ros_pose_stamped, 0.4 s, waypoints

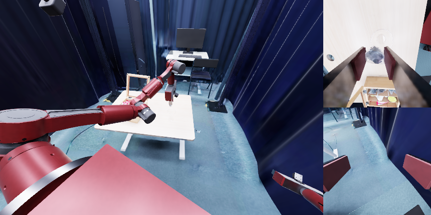R 630 -437 -14, 74 -2 -67, -3 -100 0, 92. L 708 322 176, 8 -2 -100, -97 -23 -8, 30. Base. Head 31 39. Camera 83 30 674, 67 40 -63, 51 -86 0
right_pose: {position: {x: 0.6303, y: -0.4372, z: -0.0143}, orientation: {x: 0.914, y: -0.012, z: 0.404, w: 0.004}}
right_gripper: {position: 0.0916}
left_pose: {position: {x: 0.7082, y: 0.3218, z: 0.1758}, orientation: {x: -0.784, y: 0.620, z: -0.040, w: 0.018}}
left_gripper: {position: 0.0298}
base: {forward: 0.0000, left: 0.0000, turn_left: 0.000}
head: {pan: 0.546, tilt: 0.679}

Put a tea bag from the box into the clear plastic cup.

right_pose: {position: {x: 0.6303, y: -0.4371, z: -0.0146}, orientation: {x: 0.915, y: -0.012, z: 0.404, w: 0.004}}
left_pose: {position: {x: 0.7027, y: 0.3171, z: 0.1673}, orientation: {x: -0.786, y: 0.618, z: -0.032, w: 0.014}}
left_gripper: {position: 0.0249}
base: {forward: 0.0000, left: 0.0000, turn_left: 0.001}
head: {pan: 0.545, tilt: 0.678}
